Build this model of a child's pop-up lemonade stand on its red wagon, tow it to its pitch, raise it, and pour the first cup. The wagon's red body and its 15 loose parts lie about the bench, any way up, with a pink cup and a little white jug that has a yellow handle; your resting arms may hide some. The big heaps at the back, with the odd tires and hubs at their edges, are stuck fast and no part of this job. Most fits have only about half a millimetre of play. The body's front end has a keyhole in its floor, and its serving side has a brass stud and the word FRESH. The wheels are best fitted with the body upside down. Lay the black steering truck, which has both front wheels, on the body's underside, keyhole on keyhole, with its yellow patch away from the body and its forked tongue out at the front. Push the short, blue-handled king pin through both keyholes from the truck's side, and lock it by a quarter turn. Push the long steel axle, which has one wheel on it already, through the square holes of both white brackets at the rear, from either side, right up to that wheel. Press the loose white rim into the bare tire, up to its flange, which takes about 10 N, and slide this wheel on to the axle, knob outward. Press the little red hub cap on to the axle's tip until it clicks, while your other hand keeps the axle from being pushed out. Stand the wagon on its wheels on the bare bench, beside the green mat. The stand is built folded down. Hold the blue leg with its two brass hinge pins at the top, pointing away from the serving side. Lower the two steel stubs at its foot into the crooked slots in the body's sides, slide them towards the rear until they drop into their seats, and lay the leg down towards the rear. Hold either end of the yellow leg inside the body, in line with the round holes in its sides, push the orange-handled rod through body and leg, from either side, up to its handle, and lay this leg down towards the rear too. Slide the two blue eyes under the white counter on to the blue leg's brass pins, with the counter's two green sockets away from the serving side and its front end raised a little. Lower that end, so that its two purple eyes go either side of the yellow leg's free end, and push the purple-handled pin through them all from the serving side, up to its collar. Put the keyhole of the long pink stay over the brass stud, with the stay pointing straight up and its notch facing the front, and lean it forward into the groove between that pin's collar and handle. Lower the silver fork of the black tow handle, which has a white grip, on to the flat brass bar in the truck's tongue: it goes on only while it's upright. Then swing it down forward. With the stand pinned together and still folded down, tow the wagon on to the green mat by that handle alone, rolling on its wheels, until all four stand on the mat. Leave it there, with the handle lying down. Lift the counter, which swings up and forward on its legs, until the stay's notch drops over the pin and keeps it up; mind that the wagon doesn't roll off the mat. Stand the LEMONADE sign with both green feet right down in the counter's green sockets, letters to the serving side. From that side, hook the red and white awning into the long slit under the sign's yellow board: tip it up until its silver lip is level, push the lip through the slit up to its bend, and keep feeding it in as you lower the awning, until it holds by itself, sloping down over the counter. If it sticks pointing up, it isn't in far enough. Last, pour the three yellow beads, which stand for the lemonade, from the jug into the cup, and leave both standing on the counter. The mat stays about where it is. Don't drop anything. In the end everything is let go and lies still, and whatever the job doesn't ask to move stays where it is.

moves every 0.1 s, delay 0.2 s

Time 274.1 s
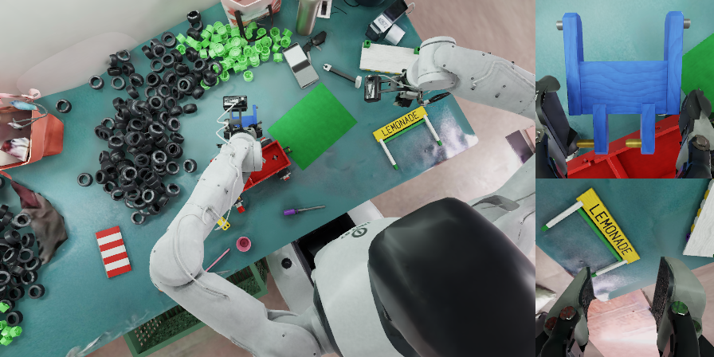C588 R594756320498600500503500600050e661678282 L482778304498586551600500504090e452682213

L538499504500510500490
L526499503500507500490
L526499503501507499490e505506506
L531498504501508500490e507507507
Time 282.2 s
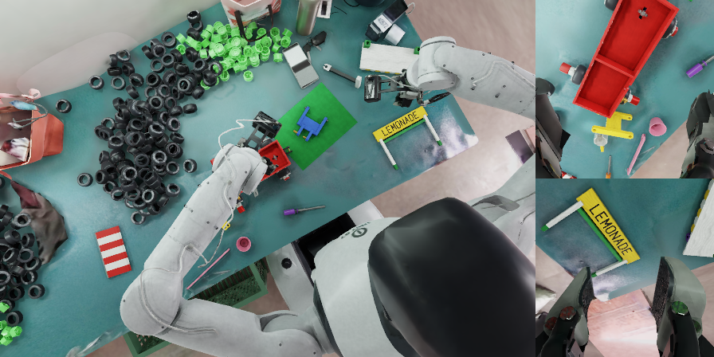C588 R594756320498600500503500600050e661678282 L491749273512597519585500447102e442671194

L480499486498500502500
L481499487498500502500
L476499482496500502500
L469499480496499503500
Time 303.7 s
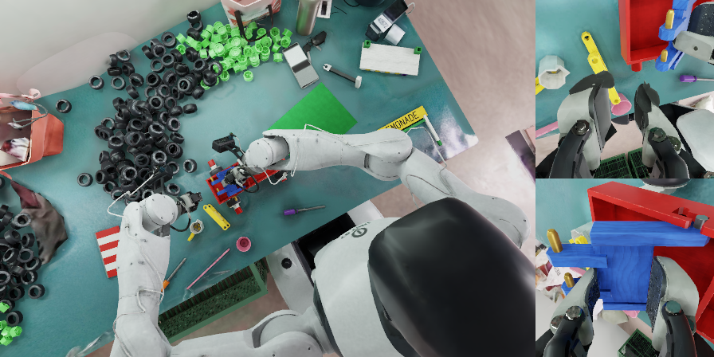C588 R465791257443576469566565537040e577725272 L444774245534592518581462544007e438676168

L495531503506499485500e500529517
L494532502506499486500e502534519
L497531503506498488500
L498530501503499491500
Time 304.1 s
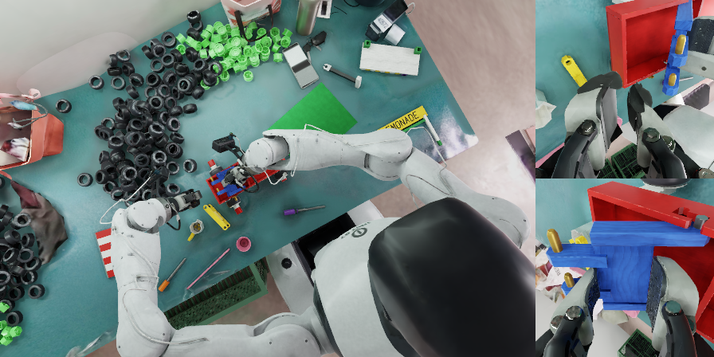C588 R465791257442576469566565537040e577725272 L443785249554579528570439538005e438686175

L499525501502500493500
L499520502502499495500
L498512500
L501509500
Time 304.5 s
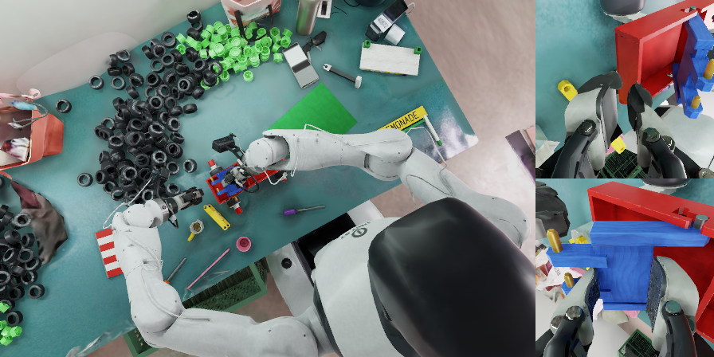C588 R465791257442576469566565537040e577725272 L443795250562571533562430535005e440696182

L504507502
L506507503
L505506502
L504506501
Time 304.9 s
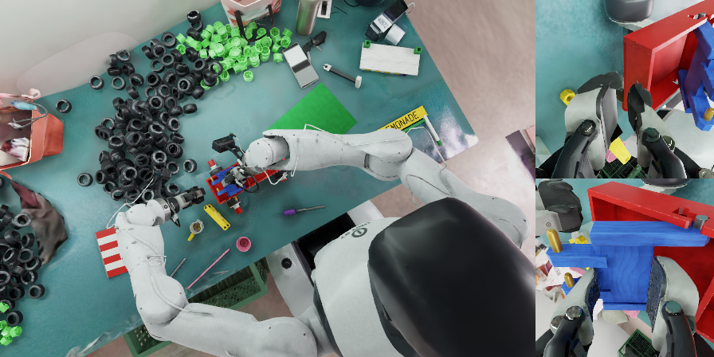C588 R465791257442576469566565537040e577725272 L445798251562571533561429535005e441699184

L504507501
L504507501
L502504500
hold
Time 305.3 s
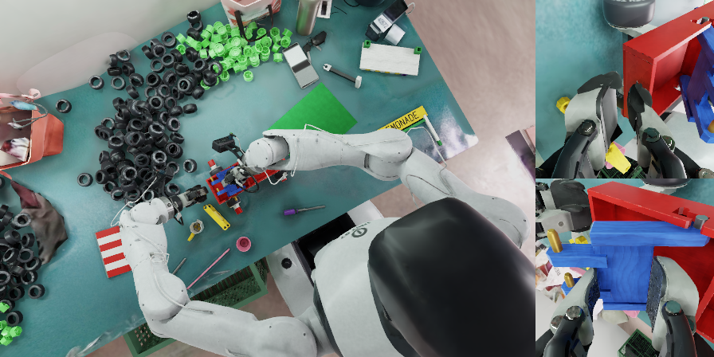C588 R465791257442576469566565537040e577725272 L446800252562571533561429535005e442700185

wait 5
L503501500
L505502500
L506501500500501499500
L505501501
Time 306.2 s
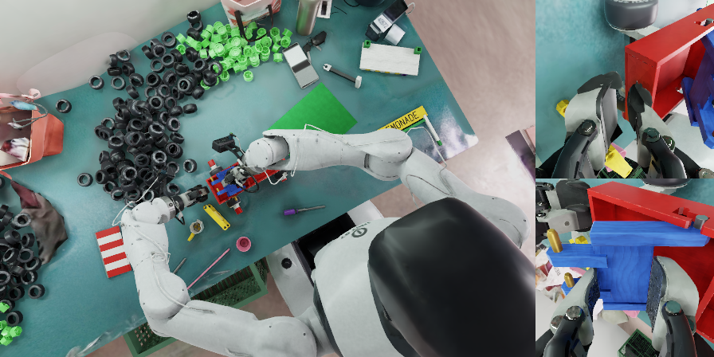C588 R465791257442576469566565537040e577725272 L447801252562571533562430535005e442700185

L506501501
L505501501
L503500500
hold
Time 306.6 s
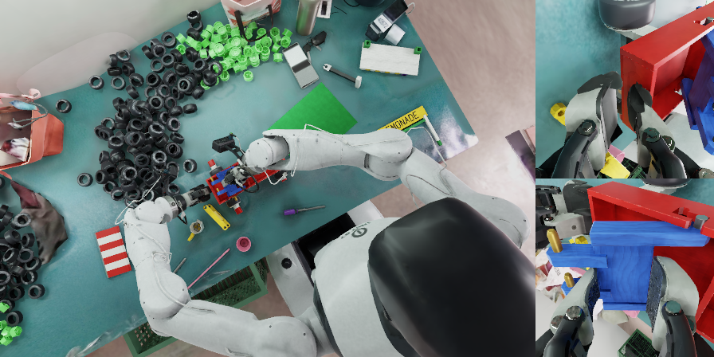C588 R465791257442576469566565537040e577725272 L449801252563571533561429535005e442701185

hold
R499500499
R498500498
R496500497
R495500497
R494500497
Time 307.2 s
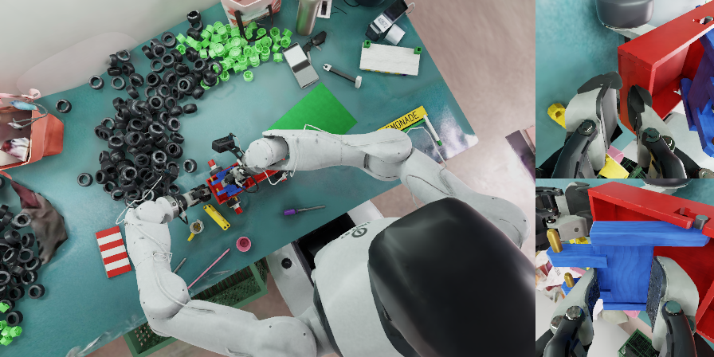C588 R464791257443576469566565537040e577725272 L449801252563571533561429535005e442701185

R494500497
R495500497
R496500497
R496500497
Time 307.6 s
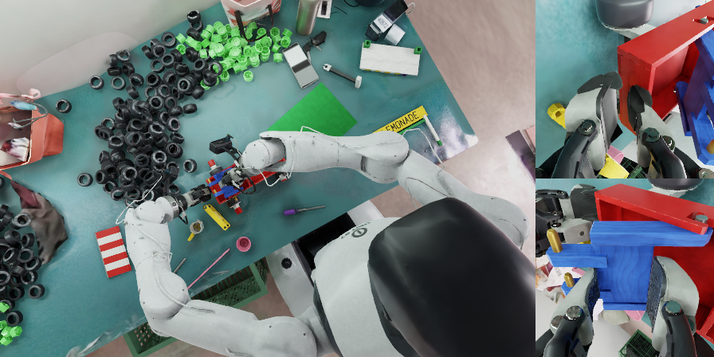C588 R462791256442576469566565537040e575724271 L449801252563571533561429535005e442700185

R497500498
R498501499
R499502499
R500503499
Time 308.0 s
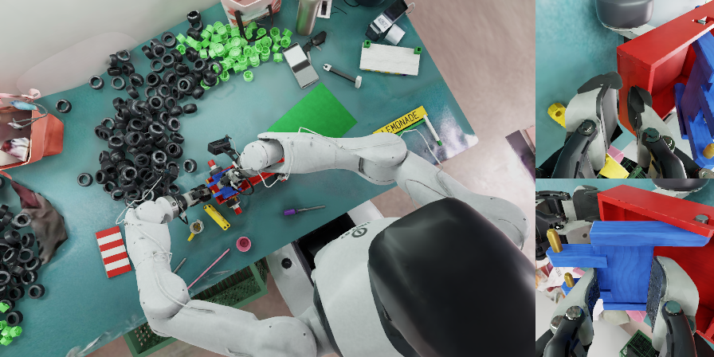C588 R461791255443576469566565537040e573724270 L449801252563571533561429535005e442700185

R500504499
R500503500
R500502499
hold
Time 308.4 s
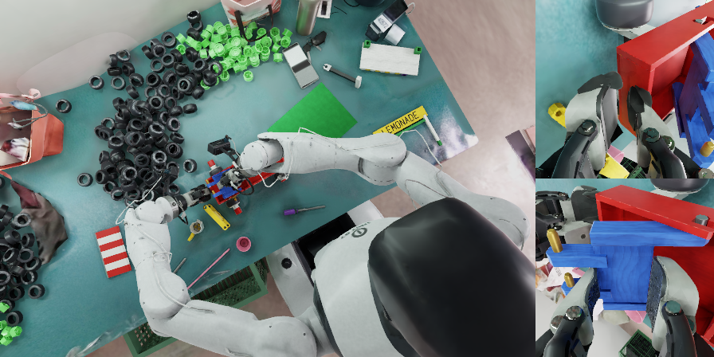C588 R461792255442576469566565537040e573724269 L449801252563571533561429535005e442700185

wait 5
R500501500 L489491494
R501501500 L479483488
L476484490
L479486492
L482486493
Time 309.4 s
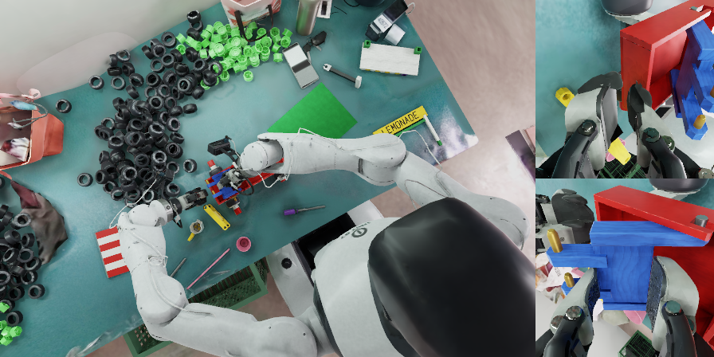C588 R461792255442576469566566537040e573724269 L444797248563571532561429535005e441698183

L482488493
L485490495
L488492495
L490493496
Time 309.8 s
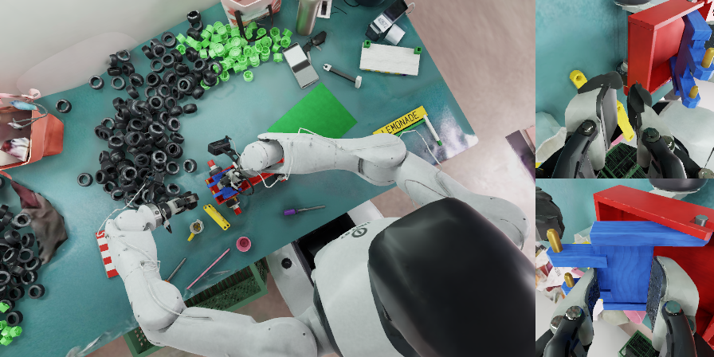C588 R461792255442576469566566537040e573724269 L439793246563570532561429535005e440697181

L492494497
L494496499
R500501500502500497490 L496498500
R499502500504500494490 L498499500
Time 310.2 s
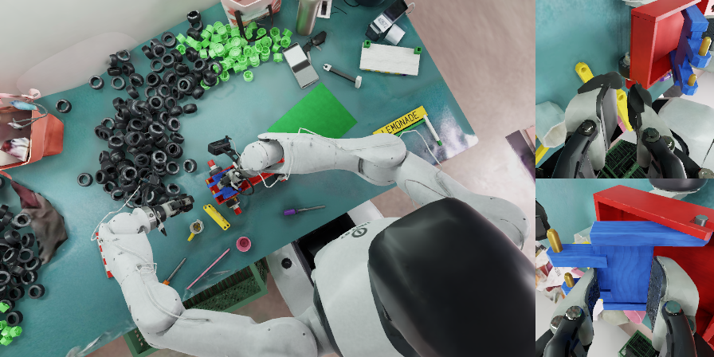C588 R461792255442576469566566537040e573724269 L436790244563571532561429535005e440696180

R498502499504500493490
R498502499504500492490
R498502499504499492490
R498502499504499493490
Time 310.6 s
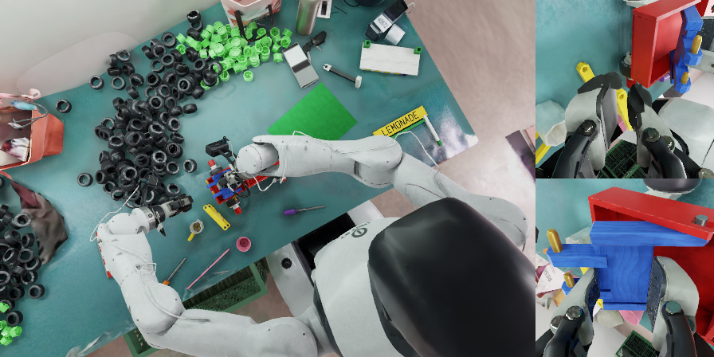C588 R461794255450582473572557540040e568721266 L435790244563571532561429535005e440696180

R498503499505500493490
R498503499505500493490
R499501500502500496490
hold
